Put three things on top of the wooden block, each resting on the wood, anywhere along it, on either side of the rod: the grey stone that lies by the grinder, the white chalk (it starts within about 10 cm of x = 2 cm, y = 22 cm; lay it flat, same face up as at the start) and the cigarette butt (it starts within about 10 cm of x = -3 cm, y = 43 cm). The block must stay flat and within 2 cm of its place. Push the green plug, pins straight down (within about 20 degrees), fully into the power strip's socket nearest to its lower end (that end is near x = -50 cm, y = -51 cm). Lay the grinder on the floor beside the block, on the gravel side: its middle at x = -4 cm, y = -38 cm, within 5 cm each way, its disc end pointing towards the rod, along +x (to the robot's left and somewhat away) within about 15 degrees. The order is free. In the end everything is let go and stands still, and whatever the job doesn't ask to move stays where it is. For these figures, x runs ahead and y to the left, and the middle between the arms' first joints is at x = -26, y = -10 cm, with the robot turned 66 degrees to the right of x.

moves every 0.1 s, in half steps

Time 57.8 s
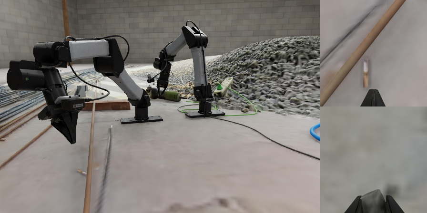C513 R502559596479598501510502599020 L442554385539586466438498421000

R500504500 L503512503
L501512504
L503512503
R500504500 L501512504
R500504500 L501512504
R500504500 L501512502
L501512502
L501512502
L501510502
R502504499 L501510502
R502504499 L499510502
R502504499 L499510502
R501504498 L501510502
R501504498 L500508500
R502504499 L500506500
R502504499
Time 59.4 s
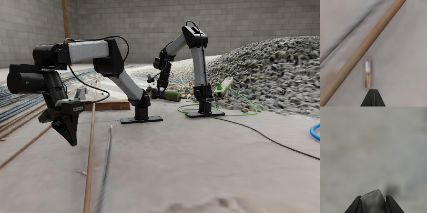C513 R502559596479598501510502599020 L442556385540586468438499422000

R501504498 L498496499
L498494499
L498494499
L499494498
L498494499
L498494499
L498494499
L499496498
L499496498
hold
L499496498
L494504508490498486524
L486514518482498472524
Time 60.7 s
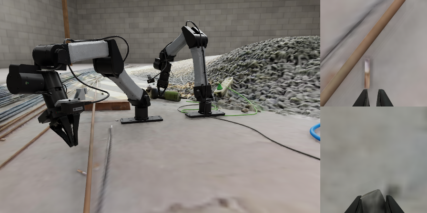C513 R502560595480598500510502599020 L442556385540586467438499422009

L483520528474500459515
L476502525463500456500
L480480512451500458500
L492466500446498463500
